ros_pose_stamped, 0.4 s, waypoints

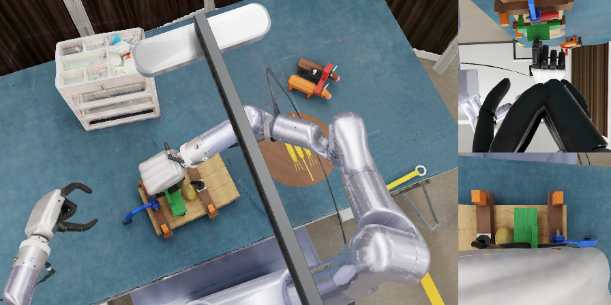R 339 88 99, -34 0 -94, -7 100 2, 7, tips -11 100 105, -30 105 137, -31 74 86, -43 74 67, -58 71 57. L 338 254 194, -5 -94 -34, 100 -7 3, 61, tips 25 86 129, 45 134 145, 34 77 77, 47 83 63, 62 81 51. Camera -24 59 1262, 33 -12 -94, -35 -94 0
right_pose: {position: {x: 0.3388, y: 0.0880, z: 0.0991}, orientation: {x: 0.038, y: -0.984, z: -0.005, w: 0.175}}
right_gripper: {position: 0.0073}
right_thumb: {thumb_x: -0.0106, thumb_y: 0.0997, thumb_z: 0.1047}
right_index: {index_x: -0.0301, index_y: 0.1050, index_z: 0.1367}
right_middle: {middle_x: -0.0312, middle_y: 0.0741, middle_z: 0.0862}
right_ring: {ring_x: -0.0426, ring_y: 0.0742, ring_z: 0.0671}
right_little: {little_x: -0.0584, little_y: 0.0712, little_z: 0.0571}
left_pose: {position: {x: 0.3382, y: 0.2538, z: 0.1942}, orientation: {x: 0.603, y: 0.552, z: -0.411, w: 0.402}}
left_gripper: {position: 0.0615}
left_thumb: {thumb_x: 0.0250, thumb_y: 0.0864, thumb_z: 0.1291}
left_index: {index_x: 0.0446, index_y: 0.1338, index_z: 0.1452}
left_middle: {middle_x: 0.0337, middle_y: 0.0769, middle_z: 0.0770}
left_ring: {ring_x: 0.0467, ring_y: 0.0835, ring_z: 0.0626}
left_little: {little_x: 0.0616, little_y: 0.0807, little_z: 0.0513}

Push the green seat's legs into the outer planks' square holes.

right_pose: {position: {x: 0.3377, y: 0.0848, z: 0.0907}, orientation: {x: 0.035, y: -0.984, z: 0.000, w: 0.172}}
right_gripper: {position: 0.0000}
right_thumb: {thumb_x: -0.0108, thumb_y: 0.0995, thumb_z: 0.1055}
right_index: {index_x: -0.0302, index_y: 0.1055, index_z: 0.1369}
right_middle: {middle_x: -0.0312, middle_y: 0.0741, middle_z: 0.0860}
left_pose: {position: {x: 0.3382, y: 0.2540, z: 0.1940}, orientation: {x: 0.604, y: 0.552, z: -0.411, w: 0.402}}
left_gripper: {position: 0.0673}
left_thumb: {thumb_x: 0.0247, thumb_y: 0.0870, thumb_z: 0.1284}
left_index: {index_x: 0.0446, index_y: 0.1336, index_z: 0.1452}
